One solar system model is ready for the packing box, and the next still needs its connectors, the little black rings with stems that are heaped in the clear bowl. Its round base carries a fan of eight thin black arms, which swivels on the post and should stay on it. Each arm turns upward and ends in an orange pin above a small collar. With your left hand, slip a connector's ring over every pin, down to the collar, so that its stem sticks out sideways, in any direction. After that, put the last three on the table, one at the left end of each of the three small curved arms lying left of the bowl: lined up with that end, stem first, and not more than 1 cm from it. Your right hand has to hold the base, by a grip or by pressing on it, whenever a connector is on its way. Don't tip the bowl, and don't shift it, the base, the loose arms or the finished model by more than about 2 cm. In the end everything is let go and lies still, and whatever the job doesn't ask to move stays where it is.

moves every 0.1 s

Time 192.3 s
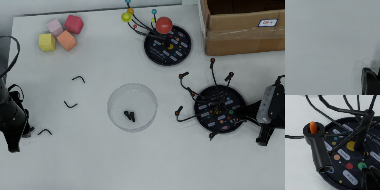C565 R534717333422552534539500592000 L406715324498600496486503599009

R502505496 L500503488501499501492
R502505497 L500503490
R502506496 L499503493
R502505497 L499504494
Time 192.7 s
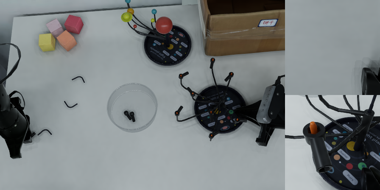C565 R534717333422552534539500592000 L406717321498600497485503599009

R503505497 L499506496
R503505497 L499508496
R502505497 L499506496
R502505496 L499505495
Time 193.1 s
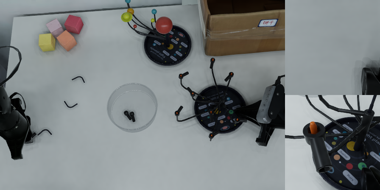C565 R534717333422552534539500592000 L406719321497600499485501599010

R502505496 L499503495
R502506496 L499503495
R502505497 L499502495
R502505497 L499502495
R502506496 L500502496
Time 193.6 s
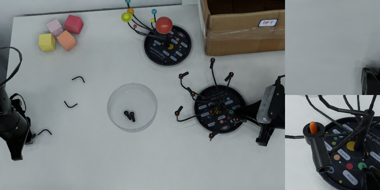C565 R534717333422552534539500592000 L406719321497600498485501599010

R502505497 L500501497
R503505497
R503505497
R502505496
R502505496
R502506496 L500500500500499500514
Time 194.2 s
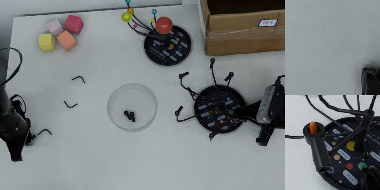C565 R534717333422552534539500592000 L406720320497600498485502599011

R502506497 L500500500500499500510
R502505496 L500492500500500500507
R502505496 L500483500
R502506496498500497500 L506477503501510500500
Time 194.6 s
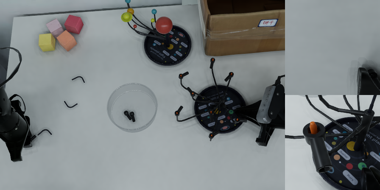C565 R534717333422552534539500592000 L406718320497600497485502599019

R502506497 L512472505502520500500
R503506497 L521476509502535500500
R503506497 L528480512502545500500
R503506497 L531485513500553500500
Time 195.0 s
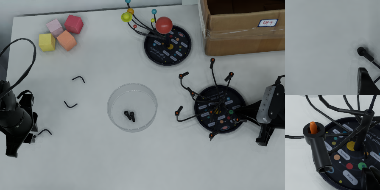C565 R534717333422552534539500592000 L411713321497600500516501599019

R503506497 L531486513500556499500
R503505497 L531488512499558499495
R503506497 L530489512499558499495
R503506497 L530491511499558499500
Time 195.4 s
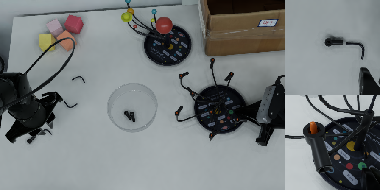C565 R534717333422552534539500592000 L421710324498600500578502563015

R503505497 L530493511498558499500
R503506497 L530495510498558499500
R503506497 L529495509498558499500
R503505497 L529496508498558499500
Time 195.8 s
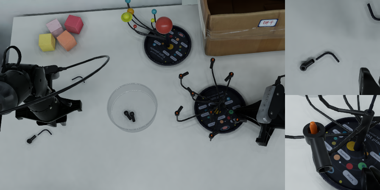C565 R534717333422552534539500592000 L428708327498600500599502510015

R503505497 L529496509498558499500
R503506497 L529496509498558499500
R503506497 L529496509498558499500
R503505497 L530497508499558499500
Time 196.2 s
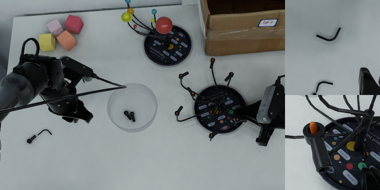C565 R534717333422552534539500592000 L437708330499600498580500440015

R503505497 L531497508499558498500
R503505497 L532497508499558498500
R503505497 L532497509499558498500
R503506497 L533498509500558498500
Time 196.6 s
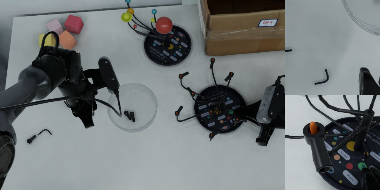C565 R534717333422552534539500592000 L446708334499600498526499403015

R503506497 L534498509500558497500
R503505497 L535499509500554497500
R503505497 L534499508500550498500
R503505497 L531500506500541498500
